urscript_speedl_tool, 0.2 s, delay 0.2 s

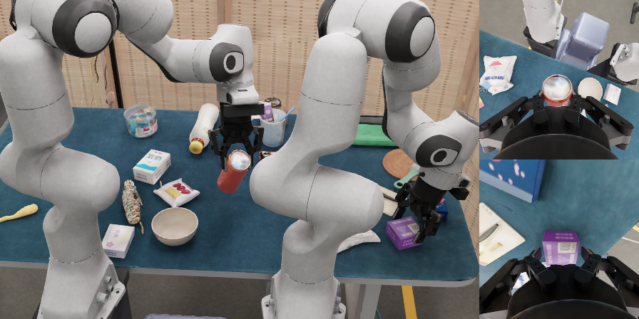R 423 1053 1095, -30 95 -11, 33 -1 -94, 85. L -7 889 1153, 2 92 -39, -95 -10 -29, 51. Camera 1088, 0 61 80, 100 0 0

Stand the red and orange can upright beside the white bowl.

speedl(in_tool([0.000, 0.000, 0.000, 0.00, 0.00, 0.00]), a=5) # right
rq_move(0) # right
speedl(in_tool([0.060, 0.050, 0.038, -0.03, 0.67, 0.14]), a=5) # left
rq_move(223) # left
